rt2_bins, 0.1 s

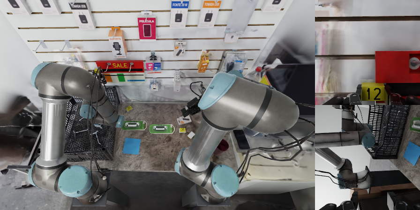R 341 -171 375, -40 86 -31, 13 -28 -95, 52. L 651 353 374, 100 0 0, 0 -100 0, 38. Camera -128 -32 1162, 55 0 -83, 0 -100 0

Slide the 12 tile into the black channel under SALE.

0 128 128 128 128 128 128 104 128 124 128 128 128 128 255
